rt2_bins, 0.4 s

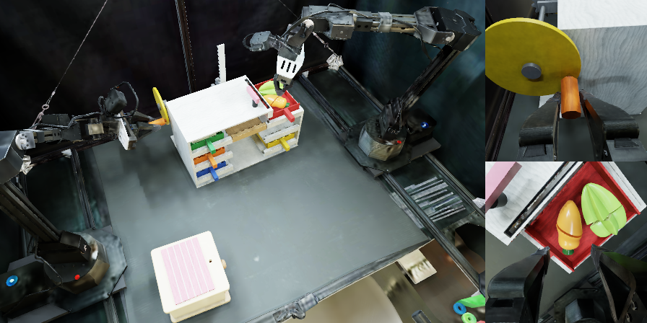R 179 -189 239, 15 15 -98, 73 -68 0, 44. L 272 167 157, 6 -94 -35, -100 -6 -1, 20. Camera -447 227 889, 54 -25 -80, -43 -90 0

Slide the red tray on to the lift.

0 115 128 129 133 108 107 96 128 128 128 128 128 128 205
